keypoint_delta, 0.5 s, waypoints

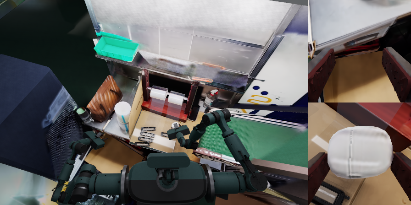R 134 1272 569, -5 71 70, 95 -17 24, 56. L -421 1300 503, 42 77 49, 75 1 -66, 44. Camera 1369, -2 85 53, 100 3 0

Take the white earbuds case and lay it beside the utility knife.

R471493449483514447374519467 L599502445532499385560496494
